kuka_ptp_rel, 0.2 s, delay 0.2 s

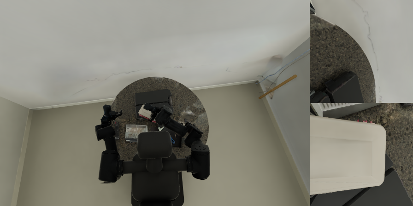R joints -27 -13 52 -103 6 82 37, 409 15 113, 20 36 -91, 88 -47 1, 98. L joints 9 7 16 -115 -12 46 -41, 470 318 162, 80 -25 -55, -28 -96 2, 107. Camera 14 -14 1385, 37 0 -93, -5 -100 -2

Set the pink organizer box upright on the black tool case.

R: PTP_REL {A1 0.79, A2 2.03, A3 -5.52, A4 2.32, A5 0.05, A6 1.03, A7 -3.49}
R: GRIP(80.0)
